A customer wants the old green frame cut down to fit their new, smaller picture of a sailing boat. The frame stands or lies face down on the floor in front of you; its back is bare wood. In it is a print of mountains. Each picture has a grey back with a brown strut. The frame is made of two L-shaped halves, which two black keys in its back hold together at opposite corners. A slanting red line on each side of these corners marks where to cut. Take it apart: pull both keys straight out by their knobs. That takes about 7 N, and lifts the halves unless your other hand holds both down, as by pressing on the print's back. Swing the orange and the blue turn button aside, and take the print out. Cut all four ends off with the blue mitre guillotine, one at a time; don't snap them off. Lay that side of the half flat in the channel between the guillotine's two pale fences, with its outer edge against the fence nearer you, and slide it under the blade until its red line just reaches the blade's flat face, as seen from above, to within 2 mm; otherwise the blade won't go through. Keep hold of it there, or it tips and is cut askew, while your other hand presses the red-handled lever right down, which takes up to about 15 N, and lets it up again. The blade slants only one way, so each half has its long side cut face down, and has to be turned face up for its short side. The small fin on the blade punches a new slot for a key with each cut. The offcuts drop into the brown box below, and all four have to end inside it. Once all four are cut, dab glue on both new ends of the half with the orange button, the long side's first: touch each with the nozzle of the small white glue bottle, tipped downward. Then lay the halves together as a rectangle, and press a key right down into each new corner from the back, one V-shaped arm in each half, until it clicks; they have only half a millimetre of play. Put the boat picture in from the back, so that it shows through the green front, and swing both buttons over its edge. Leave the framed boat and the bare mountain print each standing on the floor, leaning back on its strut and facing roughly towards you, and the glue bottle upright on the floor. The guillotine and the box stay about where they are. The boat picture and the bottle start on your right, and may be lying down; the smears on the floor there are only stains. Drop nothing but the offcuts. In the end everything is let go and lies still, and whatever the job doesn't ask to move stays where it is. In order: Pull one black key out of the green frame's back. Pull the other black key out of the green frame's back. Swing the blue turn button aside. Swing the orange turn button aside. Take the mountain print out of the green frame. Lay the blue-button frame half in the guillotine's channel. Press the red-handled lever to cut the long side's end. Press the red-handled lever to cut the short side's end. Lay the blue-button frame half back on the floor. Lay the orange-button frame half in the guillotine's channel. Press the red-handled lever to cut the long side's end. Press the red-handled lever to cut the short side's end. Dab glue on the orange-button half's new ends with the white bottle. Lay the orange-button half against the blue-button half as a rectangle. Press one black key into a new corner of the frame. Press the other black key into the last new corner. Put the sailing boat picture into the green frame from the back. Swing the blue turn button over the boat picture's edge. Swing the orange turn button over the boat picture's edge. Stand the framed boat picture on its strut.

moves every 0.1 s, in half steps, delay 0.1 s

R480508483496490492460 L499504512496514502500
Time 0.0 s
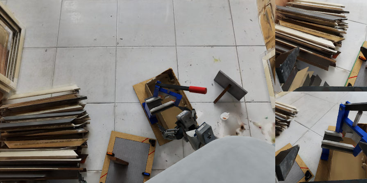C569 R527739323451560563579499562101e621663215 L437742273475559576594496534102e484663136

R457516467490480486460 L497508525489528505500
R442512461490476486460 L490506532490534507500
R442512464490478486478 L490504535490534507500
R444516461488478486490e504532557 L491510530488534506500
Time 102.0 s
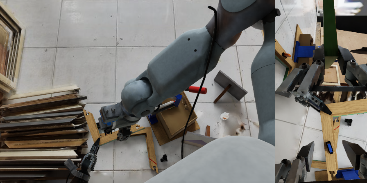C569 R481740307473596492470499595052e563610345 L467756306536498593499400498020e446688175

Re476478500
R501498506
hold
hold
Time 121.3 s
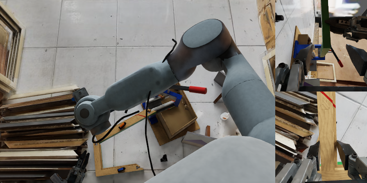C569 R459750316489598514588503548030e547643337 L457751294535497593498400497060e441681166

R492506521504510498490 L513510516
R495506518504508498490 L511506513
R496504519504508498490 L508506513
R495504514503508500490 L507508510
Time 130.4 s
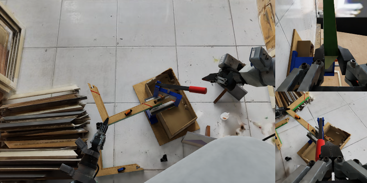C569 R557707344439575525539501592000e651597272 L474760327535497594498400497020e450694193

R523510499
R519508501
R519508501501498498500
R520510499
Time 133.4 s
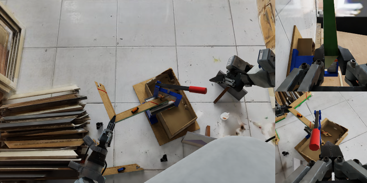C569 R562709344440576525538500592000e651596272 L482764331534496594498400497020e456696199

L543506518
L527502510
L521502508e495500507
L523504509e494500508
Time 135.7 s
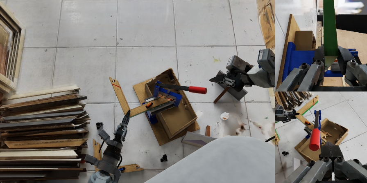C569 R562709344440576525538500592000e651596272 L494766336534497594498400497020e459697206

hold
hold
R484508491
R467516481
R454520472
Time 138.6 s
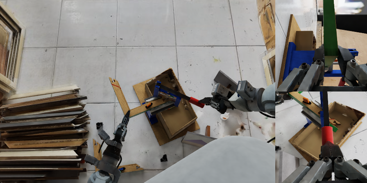C569 R560745337439576525538500593000e643608298 L494766337534497594498400497020e459697206

R504502498
R504502498
R503502500
R503502500
R504502498
R504502498
R503502500
R503502500
R503502500
R504460498
R504418498
R487392511
R470390515
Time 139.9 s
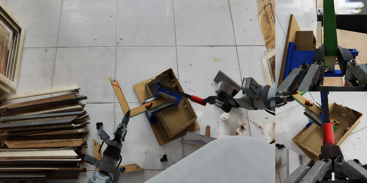C569 R561733336441577524538501592000e647603289 L494766337534497594498400497020e459697206

R455392519
R444394524
R477414523e505472465
R515436520e502466462
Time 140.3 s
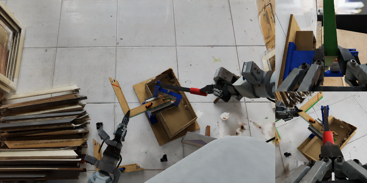C569 R554714340439576524538501593000e650598278 L494766337534497594498400497020e459697206

R534470514
R523486516
R515494513
R515494513
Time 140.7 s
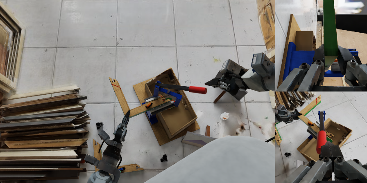C569 R559711342440576524538501593000e650594275 L494766337534497594498400497020e459697206

R515494510
R515494510
R512494511
R509494509
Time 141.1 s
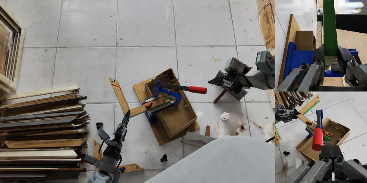C569 R562710343440576524538501593000e650594274 L494766337534497594498400497020e459697206

R503494507
R501496506
R499496504
R499496504
R498496503
R499496502
R499496502
R498496503
R498496503
R499496502
R499496502
R498496503
R498496503 L474496489
R499496502 L447494477
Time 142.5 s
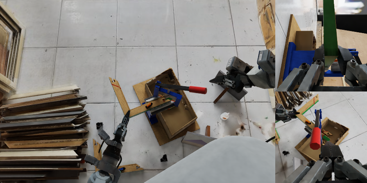C569 R563710343440576524538501592000e650594274 L494765336535497594498400497020e457696204

R499496502 L435484474
R498496503 L443472477
R498496503 L459442481493498503490
R500496503 L470418484487496505490
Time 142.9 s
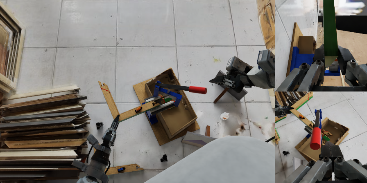C569 R562710343440576524538501592000e650594274 L483764331535500594500400501020e451694197

R500496503 L482390485489496502490
R498496503 L486386488489496502490
R498496503 L482390487489494505490
R500496503 L480390486489494505490
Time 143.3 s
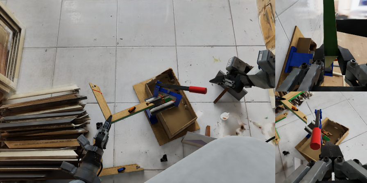C569 R562710343440576524538501592000e650594274 L476747326530516594504401516020e441687178

R499496504 L492426494509506543490
R498496503 L500460503530520582490e479486495
R498496503 L505486503532524594490e483494507
R499496504 L498490503532520594490
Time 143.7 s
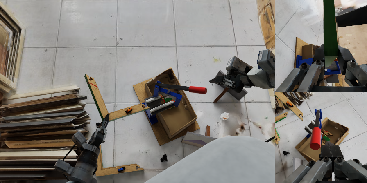C569 R562710343440576524538501592000e650594274 L475739324531520593553415500020e435682173

R500496503 L498490503533522595490
R498496503 L502490504533524595490
R498496503 L499492504532522596490
R499496502 L499494504532522596490
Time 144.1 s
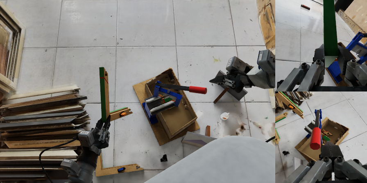C569 R563710343440576524538501592000e650594274 L474739325532521592593475474020e429680176

R499496502 L502490504532522594490e487494508
R498496503 L499490504532522594490e491496506
R499496504 L498492503532520594490
R499496504 L499492504532522594490
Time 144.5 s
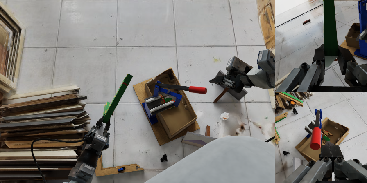C569 R562710343440576524538501592000e650594274 L473738325532523592578548461020e426678178

R499496504 L502490504532522594490
R499496504 L499490504532522596490
R499496502 L500492503532522596490
L500490503532522594490
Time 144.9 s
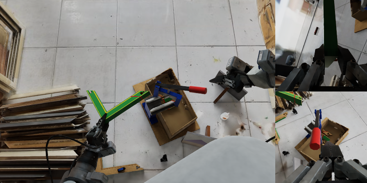C569 R562710344440576524538501592000e650594274 L474737325530524592517594470020e422677181

L509516509523514551490
L516538516517506507490e536536525
L516560516512504496490e550546530
L508568513511502495490
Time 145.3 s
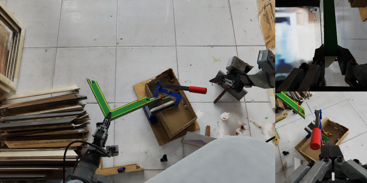C569 R562710344440576524538501592000e650594273 L478742328533516593496599485020e425680187

L504562512510500497490
L504552512508500499490
L503540510507502497490
L499524509
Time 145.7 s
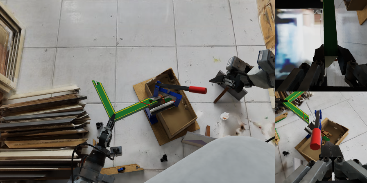C569 R562710344440576524538500592000e650594273 L481752329535508593499600492020e433687193

L497518508503500500490
L501514508506500499490
L505516506
L501516506503502500490
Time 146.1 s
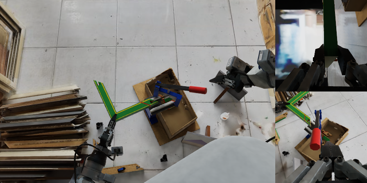C569 R562710344440576524538500592000e650594273 L481756330535506594499600494020e436689197

L500512507506502499490
L500512507
L501514506503500500490
L501508506
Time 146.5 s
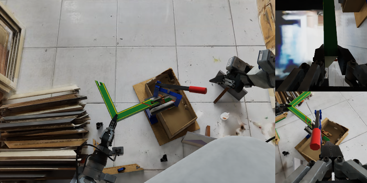C569 R562710344440576524538500592000e650594273 L482758331536503593499600497020e439690200

L499502504
L496498502
L498496503
L498496503
L498496503
L498494503
L499496502
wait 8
